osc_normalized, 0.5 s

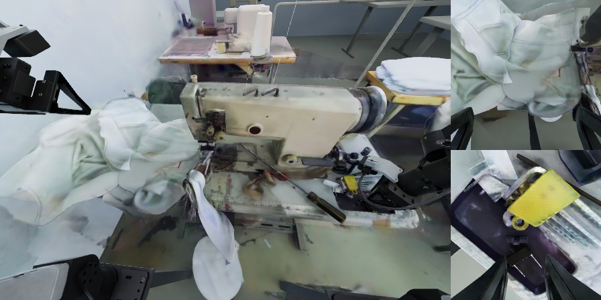R 265 -402 36, 10 13 -99, 73 -68 -2, 39. L 271 354 322, 49 -1 -87, 0 -100 1, 98. Camera 61 5 476, 62 9 -78, 9 -100 -5

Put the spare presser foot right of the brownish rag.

[-0.007, 0.024, -0.075, 0.003, -0.001, -0.004, 0.18, 0.000, 0.000, 0.000, 0.000, 0.000, 0.000, -1.00]
